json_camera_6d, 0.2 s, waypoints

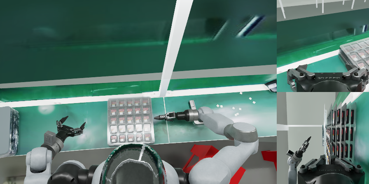R 102 152 1240, -100 7 -2, 1 38 92, 11. L -327 144 1125, 28 -48 83, 95 29 -15, 102. Camera 1287, -1 -39 -92
{"right": {"position": [0.102, 0.152, 1.240], "rotation": [-0.068, -0.922, 0.381, 0.012, 0.381, 0.924], "gripper": 0.011}, "left": {"position": [-0.327, 0.144, 1.125], "rotation": [0.167, -0.831, -0.530, 0.946, 0.286, -0.150], "gripper": 0.102}}

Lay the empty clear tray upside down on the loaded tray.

{"right": {"position": [0.095, 0.155, 1.245], "rotation": [-0.064, -0.921, 0.383, 0.007, 0.384, 0.923], "gripper": 0.010}, "left": {"position": [-0.327, 0.144, 1.125], "rotation": [0.167, -0.831, -0.530, 0.946, 0.286, -0.150], "gripper": 0.102}}
